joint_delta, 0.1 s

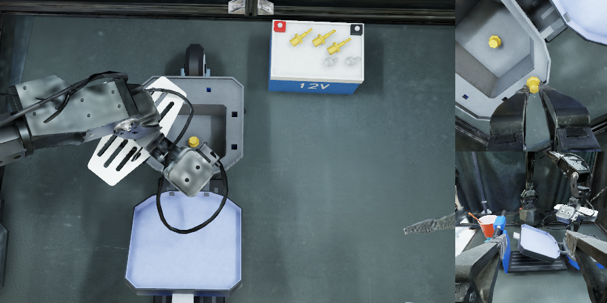R joints -1 -56 68 1 -15 -1, -1 -170 308, 1 100 4, 100 -1 1, 69. L joints 27 6 16 0 67 62, 168 145 109, 1 1 -100, -80 60 0, 11. Camera 9 18 883, 19 1 -98, 2 -100 -1

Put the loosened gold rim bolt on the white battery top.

L510502495488498215489
